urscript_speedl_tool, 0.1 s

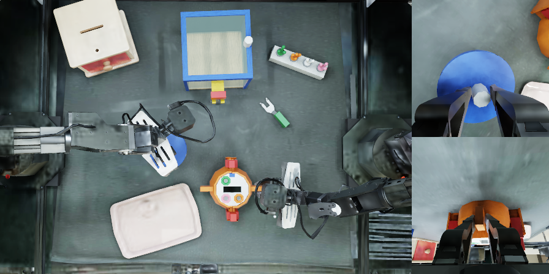R 139 823 -94, -65 76 6, -10 0 -99, 12. L -96 795 9, 25 97 -5, 56 -19 -81, 22. Camera 870, 0 100 5, 100 0 0

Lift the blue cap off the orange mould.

speedl(in_tool([0.005, 0.001, 0.009, -0.01, 0.01, 0.05]), a=5) # right
rq_move(255) # right
speedl(in_tool([-0.012, -0.007, 0.064, -0.02, -0.01, -0.01]), a=5) # left
rq_move(255) # left
